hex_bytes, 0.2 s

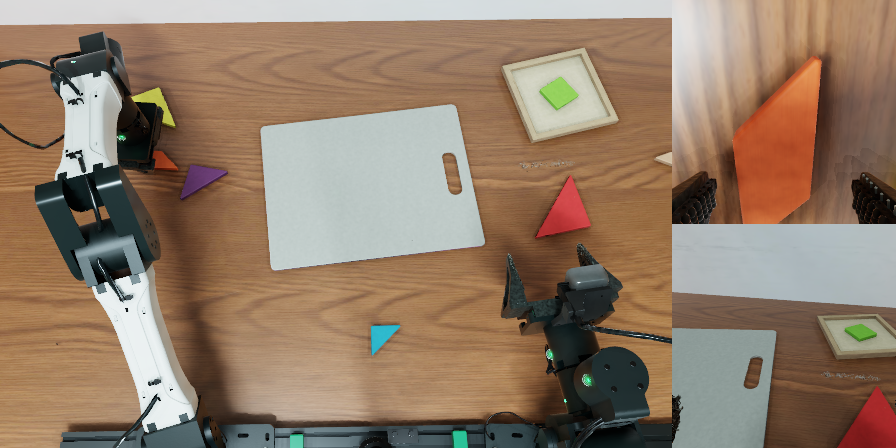R 254 719 209, -13 10 99, 99 -4 13, 87. L -353 871 453, -1 100 4, 6 -4 100, 55. Camera 895, -3 94 34, 100 3 0

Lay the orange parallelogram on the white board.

8008008008008008000008027F780F80E7FB7FF5F0
